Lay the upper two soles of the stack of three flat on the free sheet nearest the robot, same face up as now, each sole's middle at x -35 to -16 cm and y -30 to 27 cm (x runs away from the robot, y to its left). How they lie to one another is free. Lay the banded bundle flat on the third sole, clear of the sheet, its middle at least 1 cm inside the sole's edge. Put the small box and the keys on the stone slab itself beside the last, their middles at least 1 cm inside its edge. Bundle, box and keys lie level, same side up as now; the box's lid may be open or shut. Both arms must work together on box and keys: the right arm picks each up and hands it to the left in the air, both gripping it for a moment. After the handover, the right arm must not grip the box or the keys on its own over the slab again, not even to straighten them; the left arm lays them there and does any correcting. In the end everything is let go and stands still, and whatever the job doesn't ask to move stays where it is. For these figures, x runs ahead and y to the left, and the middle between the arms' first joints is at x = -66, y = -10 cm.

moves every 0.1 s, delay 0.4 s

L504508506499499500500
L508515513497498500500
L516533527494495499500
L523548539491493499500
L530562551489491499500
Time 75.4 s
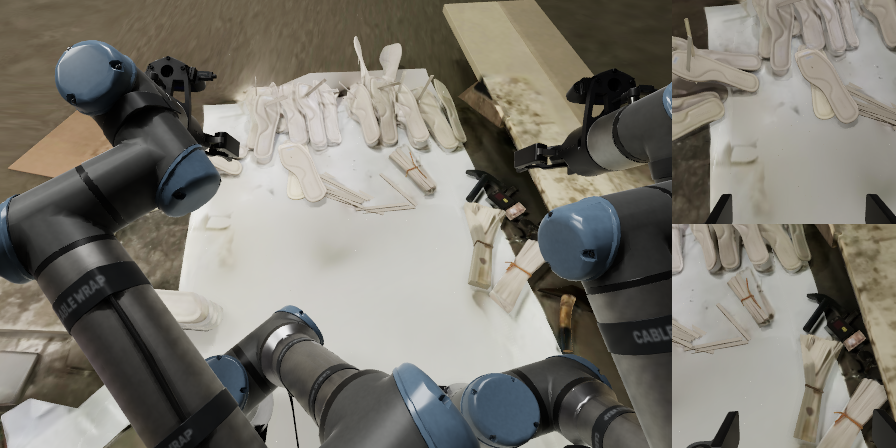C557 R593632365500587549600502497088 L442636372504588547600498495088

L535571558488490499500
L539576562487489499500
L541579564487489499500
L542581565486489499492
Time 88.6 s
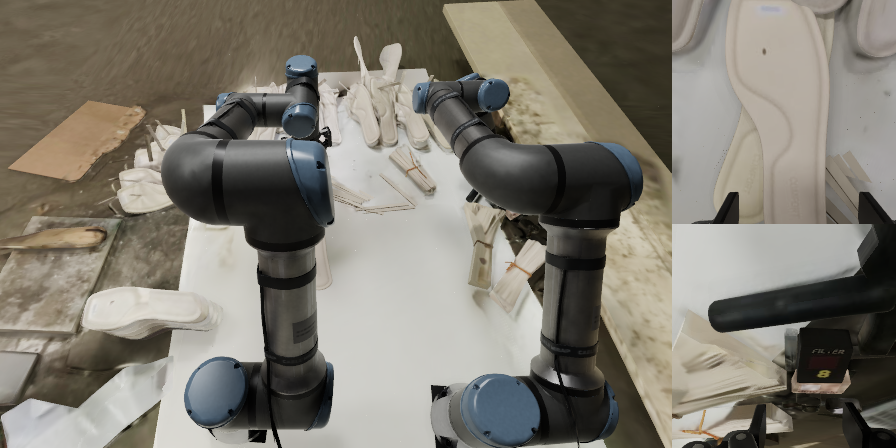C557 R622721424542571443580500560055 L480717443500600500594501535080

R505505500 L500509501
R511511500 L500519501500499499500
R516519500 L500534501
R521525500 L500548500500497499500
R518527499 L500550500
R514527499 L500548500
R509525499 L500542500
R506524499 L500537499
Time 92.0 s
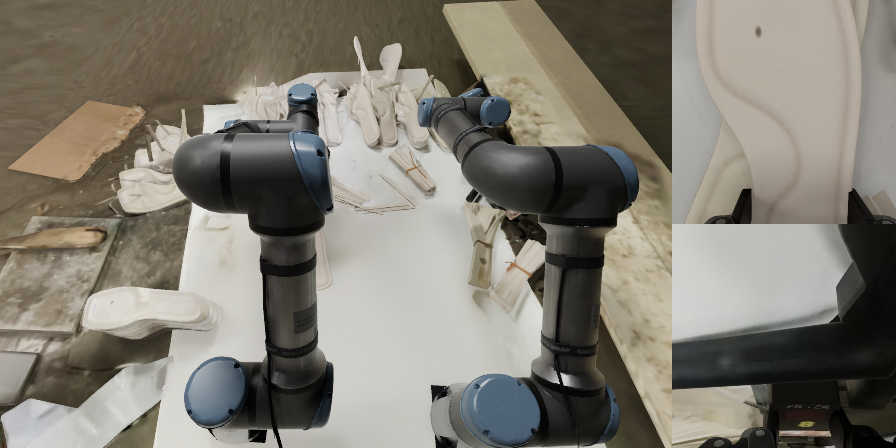C557 R629733424542571443580500560037 L480736444500600500593500538064

R477468499 L505475460
R482477499 L505471464
R487484500 L505469469
R492490500 L504476478
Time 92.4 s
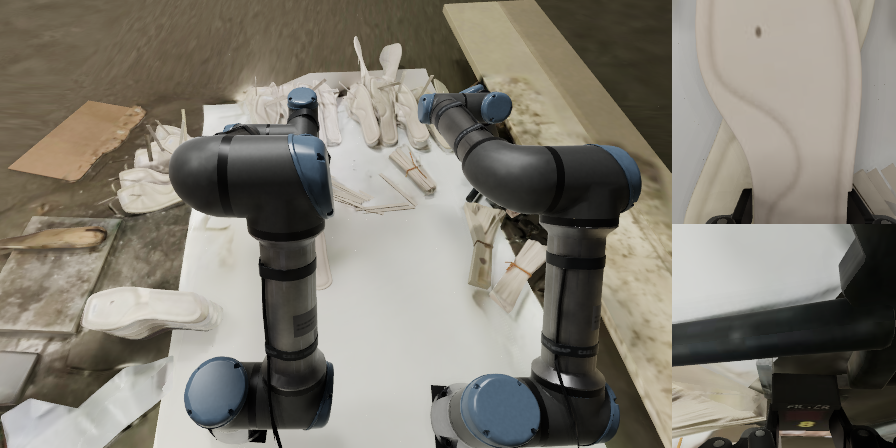C557 R627729424542570443580500560037 L480736438500600499592500538064

R495494501 L503483486
R497495501 L502490492
R498496501 L502494496
R498497501 L501496498
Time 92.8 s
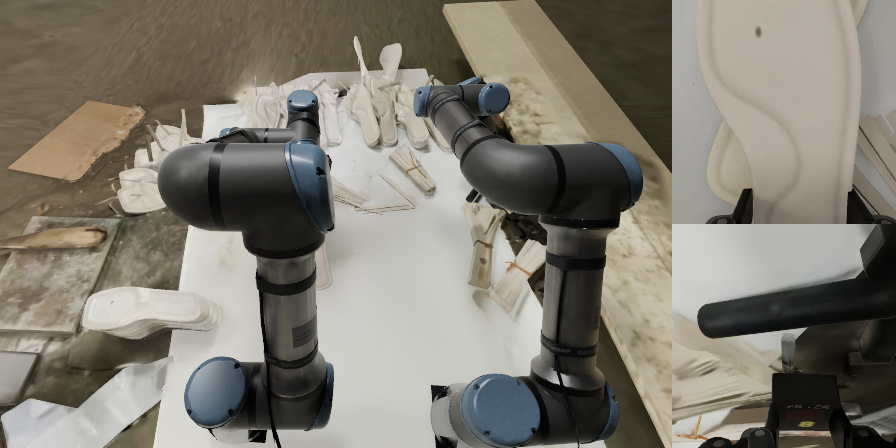C557 R623723423542570442580500560037 L481729428500600499592500538064

R498497501 L501498500
R498497501
R499498501
hold
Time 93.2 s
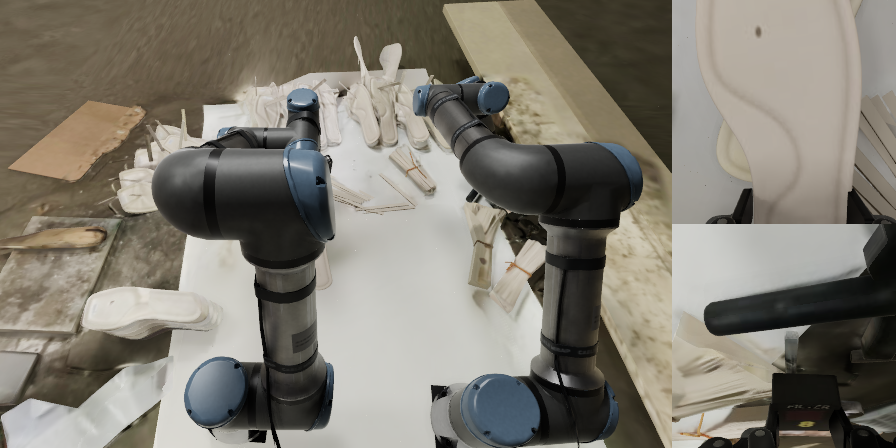C557 R623723423542570442580500560037 L482727426500600499592500538064

hold
hold
hold
hold
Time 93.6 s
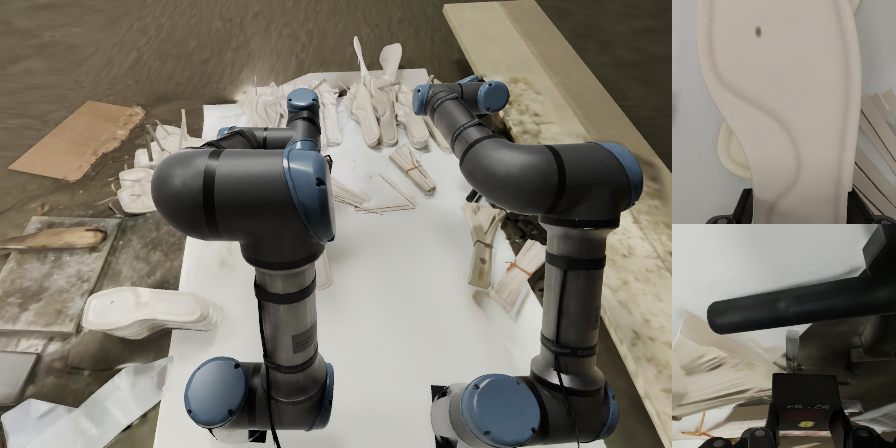C557 R622722423542570443580500560037 L482727426500600499592500538064

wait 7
R491497498500503500490 L495500490500502500490
R481493497500507500490 L490500480
R458485494500515500490 L479500458500505500490
R438478493501522500490 L469499440501507500490
R419476489500528500490 L460499423501509500490
R406474486500532500490 L455500412501510500490
R398478483500535500490 L452500405500510500490
